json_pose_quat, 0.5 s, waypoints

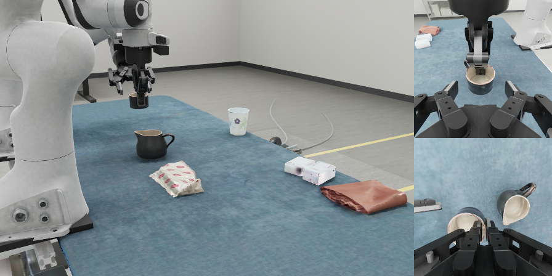R 327 72 152, 0 0 -100, -18 -98 0, 6. L 335 137 167, -15 -84 -53, -99 17 0, 77. Camera -118 -1101 427, 47 83 -30, 87 -50 0
{"right": {"position": [0.327, 0.072, 0.152], "rotation": [0.000, 0.996, -0.089, -0.002], "gripper": 0.006}, "left": {"position": [0.335, 0.137, 0.167], "rotation": [0.373, 0.564, -0.667, 0.312], "gripper": 0.077}}

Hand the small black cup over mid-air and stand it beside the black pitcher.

{"right": {"gripper": 0.000}, "left": {"position": [0.331, 0.099, 0.144], "rotation": [0.372, 0.563, -0.668, 0.314], "gripper": 0.037}}
